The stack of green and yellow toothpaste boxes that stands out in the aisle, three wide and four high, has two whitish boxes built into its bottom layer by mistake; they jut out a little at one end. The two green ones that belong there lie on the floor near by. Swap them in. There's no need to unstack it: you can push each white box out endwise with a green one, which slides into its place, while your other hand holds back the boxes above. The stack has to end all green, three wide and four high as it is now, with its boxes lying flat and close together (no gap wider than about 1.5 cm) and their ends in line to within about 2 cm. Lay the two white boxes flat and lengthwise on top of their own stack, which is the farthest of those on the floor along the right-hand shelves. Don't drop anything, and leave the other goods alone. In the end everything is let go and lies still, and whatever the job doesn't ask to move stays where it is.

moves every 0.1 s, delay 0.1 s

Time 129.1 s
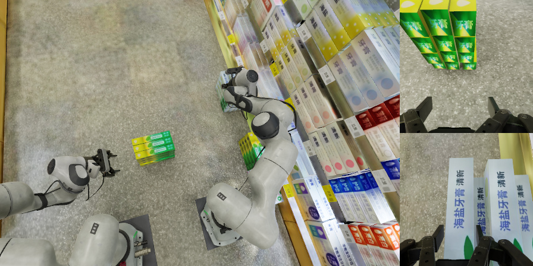C570 R586791436489592539597500526054e596675308 L420804299555582518532500405087e369655227

R499503501
R499503501
R499503500
R499503500
R499504499
R500495497
R500487494
R501470487
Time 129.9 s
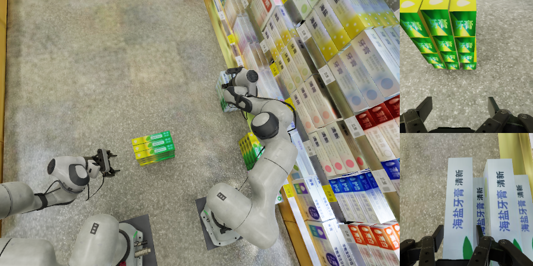C570 R586791436489591539597500526054e596675308 L420804299555582518532500405087e369655227

R501454479
R494447463499500500512
R487445447498500501512
R482456440498500500526
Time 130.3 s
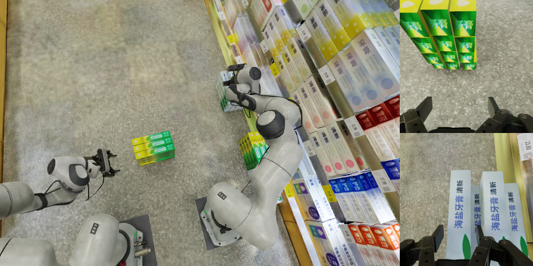C570 R586780436489591541596500526061e599667307 L420804299555582518532500405087e369655227

R481469440497500500514
R484481445497501499514e512449478
R488489453e509461481
R490492461
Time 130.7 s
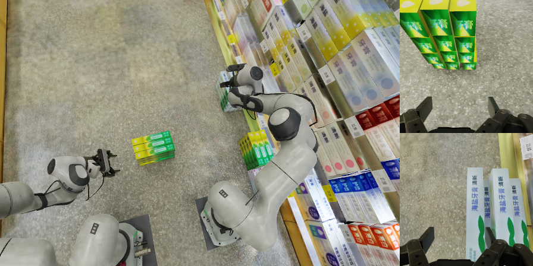C570 R581770425489591539596500527081e602651302 L420804299555582518532500405087e369655227

R493494469
R494494473500501500506
R496494476500501500506
R497493477500501500506
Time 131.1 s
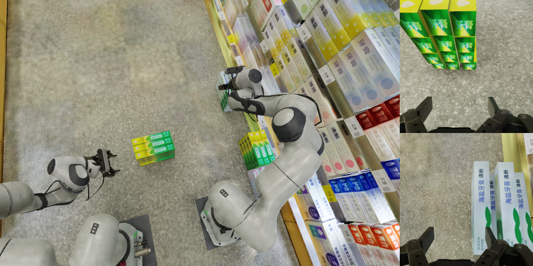C570 R578768419489592539596501527084e603646300 L420804299555582518532500405087e369655227

R497493477
R497493476
R497493476
R498495479
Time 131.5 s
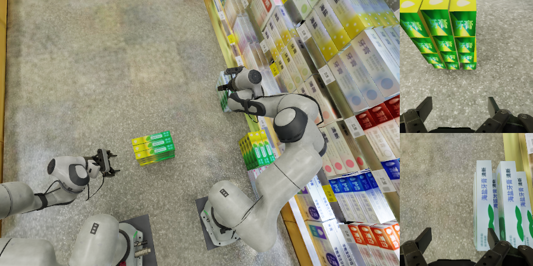C570 R577767417488591539596501527087e603644299 L420804299555582518532500405087e369655227

R500496481
R501498483
R502498484
R502499484
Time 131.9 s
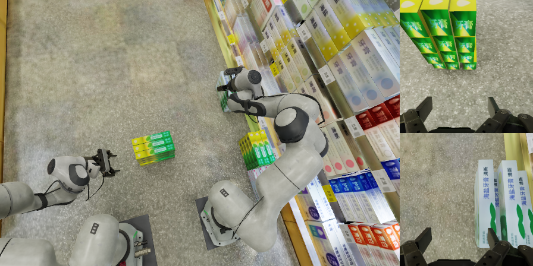C570 R576766416488592538596501527087e603642298 L420804299555582518532500405087e369655227

R502499485
R502499485
R502498485
R502498485
R502499485
R502499485
R502499485
R502498485
R502498485
R502499486
R502499488
R501500489
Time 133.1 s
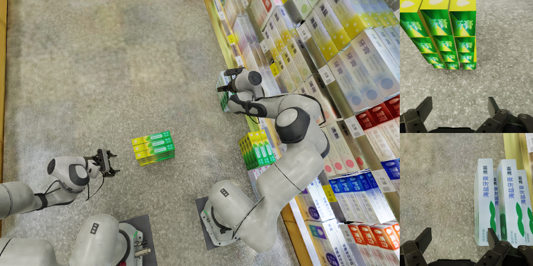C570 R577766415488591539596501527087e604641298 L420804299555582518532500405087e369655227

R500500489
R500500489
R500500489
R501500490
R501500490
R501499491
R501499492
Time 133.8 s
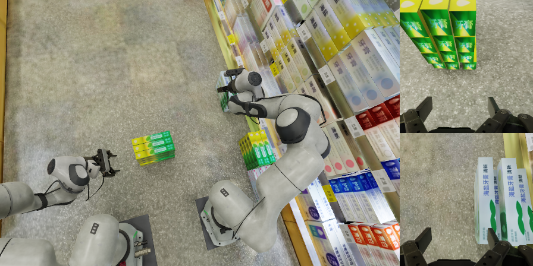C570 R577766414489591539596501527087e604641298 L420804299555582518532500405087e369655227

R501499493
R501499493
R500500494
R500500494
R500500494
R500500494
R500500494
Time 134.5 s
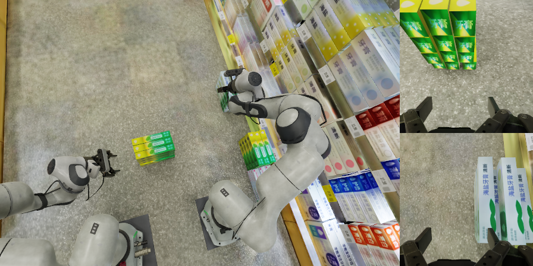C570 R577766414489591539596501527087e604640297 L420804299555582518532500405087e369655227

R501500494
R501499496
R501499498
hold
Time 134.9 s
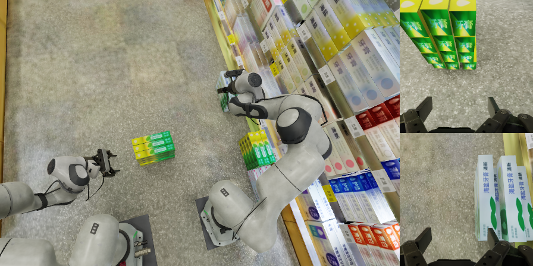C570 R577766412489592539597501526087e604640297 L420804299555582518532500405087e369655227

hold
hold
hold
hold
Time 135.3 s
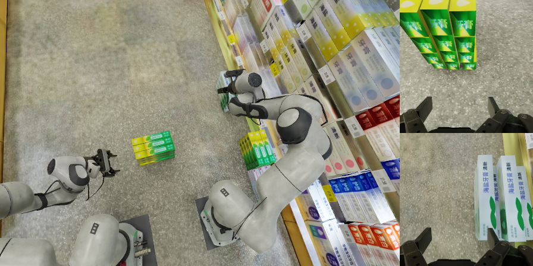C570 R577766412489592539597501526087e604640297 L420804299555582518532500405087e369655227

done
